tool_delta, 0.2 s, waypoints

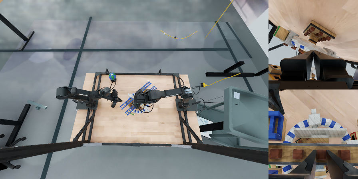R 42 840 295, -34 87 36, 73 0 68, 13. L -127 951 309, 86 49 -15, -9 44 90, 0. Camera 1046, 0 91 41, 100 0 0

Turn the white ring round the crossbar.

R500500500500500500487 L483530500509506506500
